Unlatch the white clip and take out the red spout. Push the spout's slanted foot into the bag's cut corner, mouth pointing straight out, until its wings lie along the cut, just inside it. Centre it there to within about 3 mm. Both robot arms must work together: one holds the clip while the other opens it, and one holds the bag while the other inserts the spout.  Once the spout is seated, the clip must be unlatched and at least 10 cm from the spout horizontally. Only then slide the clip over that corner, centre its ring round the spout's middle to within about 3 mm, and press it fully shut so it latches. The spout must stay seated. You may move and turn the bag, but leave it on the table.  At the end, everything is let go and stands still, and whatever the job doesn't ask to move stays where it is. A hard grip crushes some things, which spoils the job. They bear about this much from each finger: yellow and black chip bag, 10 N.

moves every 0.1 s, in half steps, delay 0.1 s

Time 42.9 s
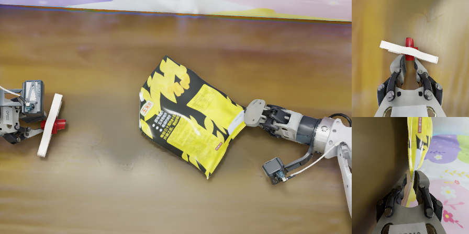C573 R537757332412529537473404512016e597735229 L433761325561579507511501401020e391657263

L536500496
L528500496498498500490
L514504497
L504508496
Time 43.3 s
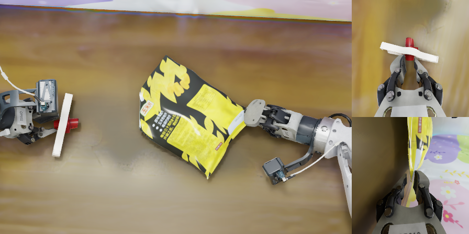C573 R537757332412529537473404512016e597735229 L438760325561578508513500401020e392656264

L498506496e508496506
L492506494e508494504
L484506495
L480506495
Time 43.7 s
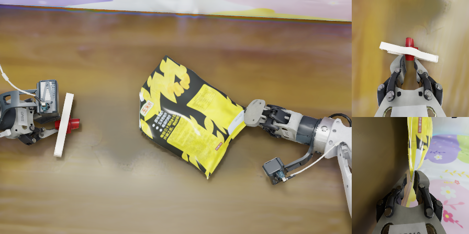C573 R537757332412529537473404512016e597735229 L437761325562578508513500401020e393655264

L480504495
L482502495
L490502497
L496502498
